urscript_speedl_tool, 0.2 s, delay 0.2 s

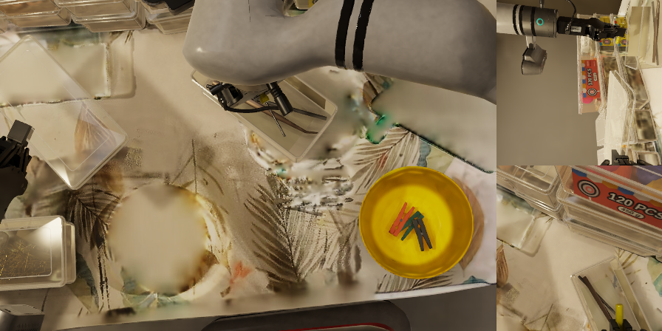R -63 765 206, -5 100 8, 88 0 48, 8. L -310 716 152, 38 3 92, -1 100 -3, 2. Camera 856, -10 98 15, 100 10 0

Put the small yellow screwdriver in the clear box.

speedl(in_tool([-0.004, 0.005, 0.047, 0.00, 0.00, -0.01]), a=5) # right
rq_move(255) # right
speedl(in_tool([0.000, 0.000, 0.000, 0.00, 0.00, 0.00]), a=5) # left
rq_move(255) # left
